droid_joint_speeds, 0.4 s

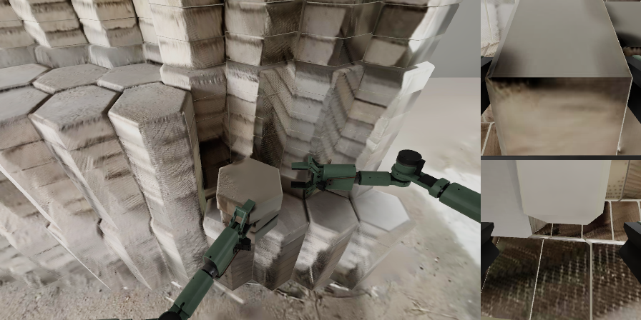R joints 133 -46 -133 -70 -27 -50 -4, 638 -202 701, 21 97 -12, 2 12 99, 75. L joints 72 95 -18 -86 77 53 -6, 503 -57 699, 82 -57 -1, -1 0 -100, 73. Torso joints 363. Base. Head -4 42. Camera 103 -7 1254, 75 -4 -66, -5 -100 0

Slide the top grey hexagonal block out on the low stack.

[0.00, 0.00, 0.00, 0.00, 0.00, 0.00, 0.00, 0.00, 0.00, -0.01, -0.01, -0.03, -0.02, 0.00, 0.03, 0.20, 0.000, 0.000, 0.000, -0.010, 0.00, 0.00]
